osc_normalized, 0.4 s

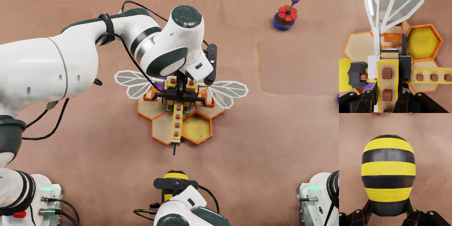R -54 17 112, 19 -2 -98, -7 -100 1, 57. L 338 -13 196, 1 0 -100, -99 10 -1, 32. Camera -89 19 1042, 36 1 -93, 0 -100 -2

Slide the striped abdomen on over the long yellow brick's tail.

[0.082, -0.011, -0.004, -0.004, -0.001, -0.002, 0.62, 0.000, 0.000, 0.000, 0.000, 0.000, 0.000, 0.99]
